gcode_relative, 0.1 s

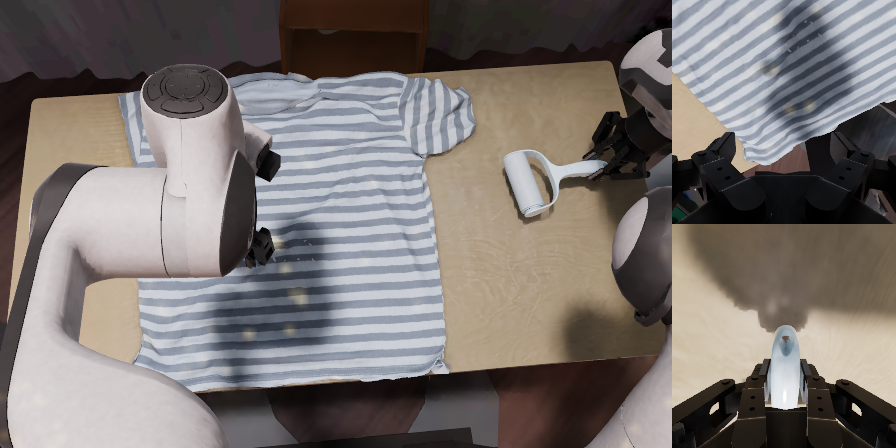R 543 -469 69, -7 34 -94, -99 -16 1, 25. L 390 173 275, -10 10 -99, -55 -83 -3, 85. Camera 152 43 1004, 33 -3 -94, -10 -100 0

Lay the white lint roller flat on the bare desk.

T1 G91 G1 X0.0 Y0.0 Z0.0 A0.0 B0.0 C0.0 S0.0
